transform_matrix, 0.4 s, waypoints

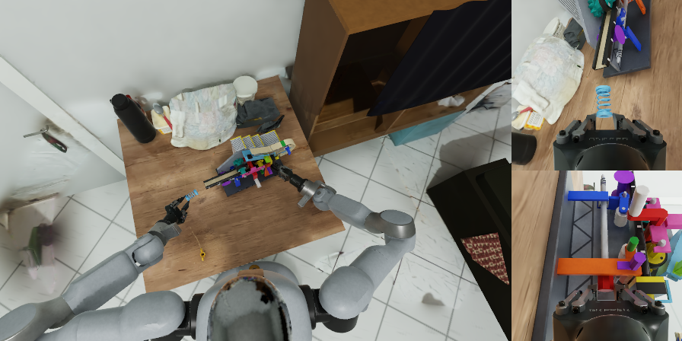R 562 -107 85, 65 76 3, -4 -1 100, 24. L 404 256 135, 73 -27 -63, -67 -42 -60, 27. Camera 78 -21 1264, 36 -2 -93, -8 -100 -1
right matrix: -0.760 -0.040 0.648 0.562 0.649 -0.011 0.761 -0.107 -0.024 0.999 0.034 0.085; gripper: 0.024
left matrix: 0.103 -0.674 0.732 0.404 -0.865 -0.424 -0.269 0.256 0.492 -0.605 -0.626 0.135; gripper: 0.027

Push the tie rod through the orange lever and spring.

right gripper: 0.000
left matrix: -0.055 -0.552 0.832 0.399 -0.949 -0.231 -0.216 0.235 0.312 -0.801 -0.511 0.100; gripper: 0.000
